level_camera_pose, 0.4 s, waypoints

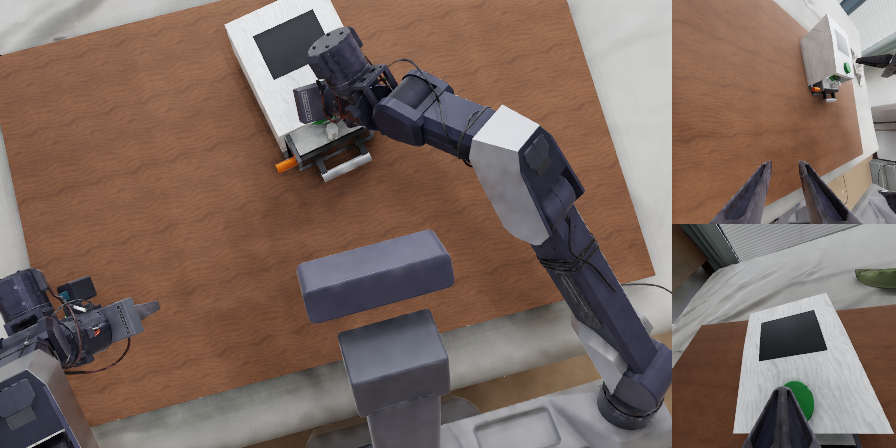R -28 1157 374, -41 82 39, 89 27 36, 0. L -261 1153 59, 52 78 34, 77 -60 20, 26. Camera 1342, 0 99 15, 100 0 0
R493789344459582539589527536000 L435788265552578534577440520026

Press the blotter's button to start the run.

R494795343460583539589527536000
